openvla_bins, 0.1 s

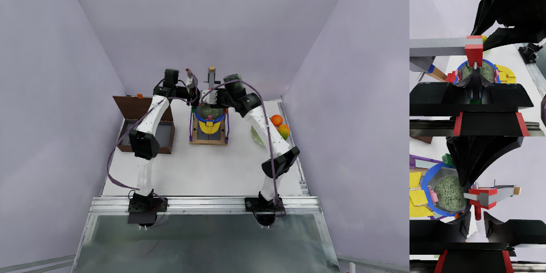R 74 -194 838, -48 -28 83, 7 -96 -28, 36. L -2 -186 873, 99 11 13, -3 88 -48, 18. Camera 973, 2 -50 -87

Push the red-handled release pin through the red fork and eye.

128 128 127 128 128 128 101 128 128 128 128 128 128 0
